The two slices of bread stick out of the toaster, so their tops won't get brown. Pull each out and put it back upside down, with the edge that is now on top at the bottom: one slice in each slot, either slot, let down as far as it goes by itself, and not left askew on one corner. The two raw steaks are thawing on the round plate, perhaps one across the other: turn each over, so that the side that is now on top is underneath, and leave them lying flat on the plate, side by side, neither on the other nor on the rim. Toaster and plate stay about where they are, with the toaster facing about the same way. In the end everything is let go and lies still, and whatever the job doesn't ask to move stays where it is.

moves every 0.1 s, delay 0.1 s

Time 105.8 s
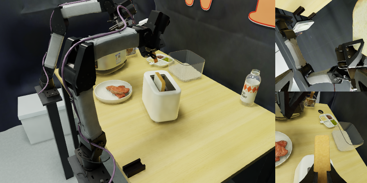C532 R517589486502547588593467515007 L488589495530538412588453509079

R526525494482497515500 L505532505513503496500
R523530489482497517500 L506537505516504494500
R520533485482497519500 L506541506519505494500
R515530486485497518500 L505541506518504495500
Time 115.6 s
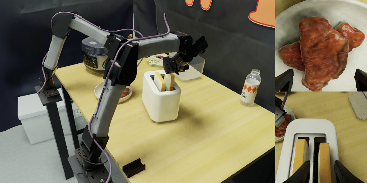C532 R536614482483566573597499523031 L473662517501600499469499405079

R500495498 L502507499
R500499498 L502508499
R501499498 L501508499
R502500499 L501509499
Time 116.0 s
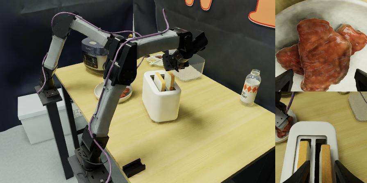C532 R536612481483566573597500523031 L473664517501600499469499405079

R503502499 L501509499
R503503499 L502508499
R503504499 L502505499
R503504500 L502503499
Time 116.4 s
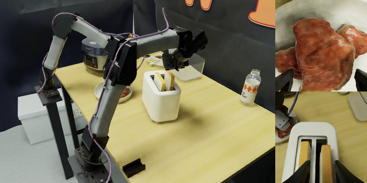C532 R535611481483566573597500523031 L473666517501600499469499405079

R503504500 L501501499
R503504500
R503504500
R503504500
R503504500
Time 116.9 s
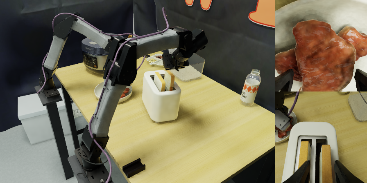C532 R536611481483567573597499523031 L473666517501600499469499405079

R502504500
R501503500
R501502500
hold
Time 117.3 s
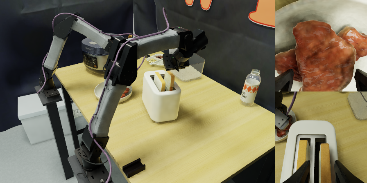C532 R536612481483568572597500523031 L473666517501600499469499405079

hold
R501496498501500495540 L500501500500499500495
R501490496502500490540 L500501500500499500495
R498486495504500486524 L500500500500499500492
R495479494506500482500 L500500500500500500492
